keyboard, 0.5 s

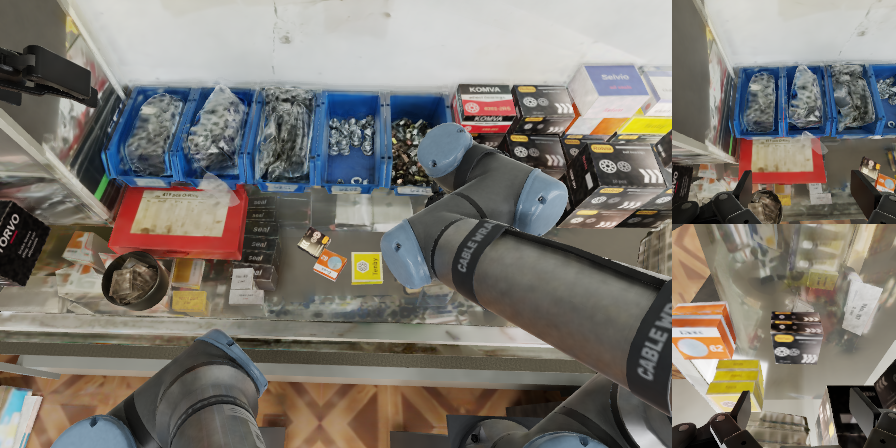R 333 646 328, 61 79 -3, 3 1 100, 88. L -321 302 329, 4 87 48, 100 -1 -7, 88. Camera 734, -1 88 48, 100 1 0

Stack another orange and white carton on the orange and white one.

R> a52 f9 w7 i5 e4 j6 x1
